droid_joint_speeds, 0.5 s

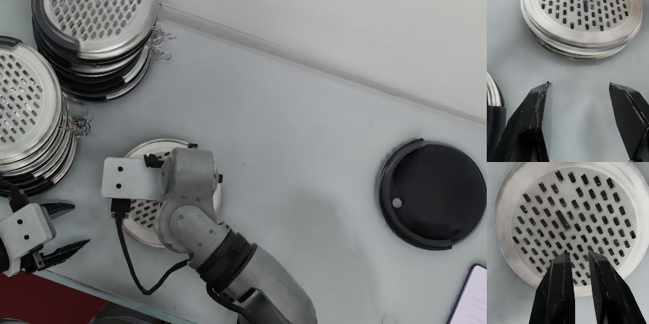R joints -64 14 53 21 -47 54 89, 222 116 58, -4 21 -98, 93 37 4, 13. L joints 57 65 6 -18 -35 -19 -20, 125 211 43, 63 -50 -59, -61 -79 1, 44. Camera 147 -23 991, 16 8 -98, 43 -90 0

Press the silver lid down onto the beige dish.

[0.07, 0.07, 0.02, 0.10, 0.01, -0.04, -0.13, 0.85, 0.00, 0.00, 0.00, 0.00, 0.00, 0.00, 0.00, 0.44]
